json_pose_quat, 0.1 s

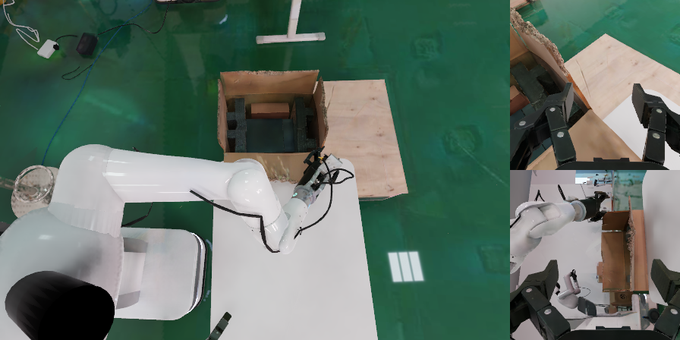R 249 -91 225, 57 82 0, 0 0 -100, 94. L 570 435 190, 47 75 -46, 79 -59 -17, 62. Camera 320 61 1122, -1 31 -95, 100 4 0
{"right": {"position": [0.249, -0.091, 0.225], "rotation": [0.675, -0.675, 0.211, -0.209], "gripper": 0.094}, "left": {"position": [0.570, 0.435, 0.190], "rotation": [0.293, -0.785, -0.342, -0.426], "gripper": 0.062}}

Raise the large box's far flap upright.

{"left": {"position": [0.571, 0.406, 0.200], "rotation": [0.279, -0.794, -0.333, -0.426], "gripper": 0.085}}
